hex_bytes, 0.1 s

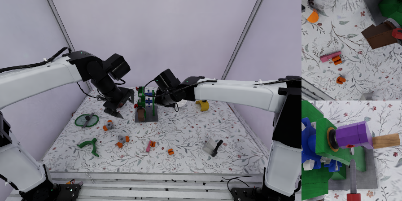R 41 409 448, -27 74 62, 94 34 0, 12. L -114 360 345, 28 95 16, 45 -28 85, 82. Camera 598, -1 67 74, 100 2 0

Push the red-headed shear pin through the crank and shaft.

800800800800800800FFF800800800800800800219
